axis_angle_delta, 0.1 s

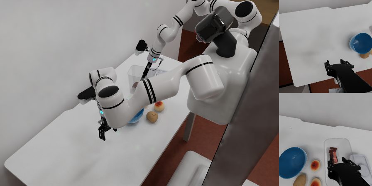R 431 -151 118, 30 8 -95, 28 -96 0, 46. L 322 300 153, -1 0 -100, -16 -99 0, 62. Camera -136 744 1006, 40 -60 -70, -83 -56 0

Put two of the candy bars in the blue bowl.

right position: 0.1 0.4 -3.3; rotation: 0.55 0.84 -0.03 0.4; gripper: 4.6
left position: 0.0 0.0 0.0; gripper: 6.2
